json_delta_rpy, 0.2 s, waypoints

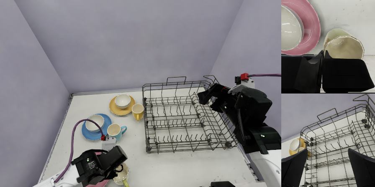R 325 -300 369, 97 -4 -23, -13 -92 -38, 88. L 129 162 123, 41 1 -91, 1 -100 -1, 3. Camera -44 15 812, 69 -3 -73, -7 -100 -3

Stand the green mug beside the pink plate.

{"right": {"position": {"x": 0.1, "y": 0.1, "z": 0.2}}, "left": {"position": {"x": -0.3, "y": -2.5, "z": -14.2}, "rotation": {"roll": -0.6, "pitch": 0.0, "yaw": -0.3}, "grip": 0.00}}
